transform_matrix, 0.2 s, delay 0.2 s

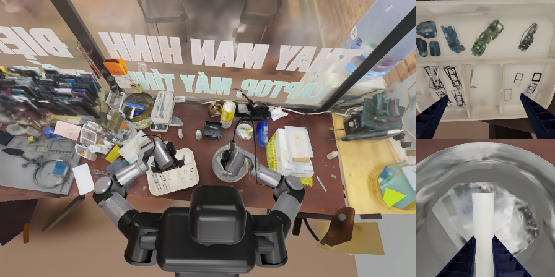R 358 -136 54, 25 0 -97, 0 -100 0, 23. L 306 207 90, -1 0 -100, 28 -96 0, 103. Camera 68 7 1322, 33 -1 -94, 2 -100 1
right matrix: 0.968 0.000 0.250 0.358 -0.001 -1.000 0.004 -0.136 0.250 -0.004 -0.968 0.054; gripper: 0.023
left matrix: 0.959 0.282 -0.008 0.306 0.282 -0.960 -0.005 0.207 -0.009 0.003 -1.000 0.090; gripper: 0.103

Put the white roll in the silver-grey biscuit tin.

right matrix: 0.969 -0.001 0.249 0.357 -0.001 -1.000 0.000 -0.135 0.249 0.000 -0.969 0.050; gripper: 0.046
left matrix: 0.960 0.279 -0.005 0.307 0.279 -0.960 0.003 0.209 -0.004 -0.004 -1.000 0.088
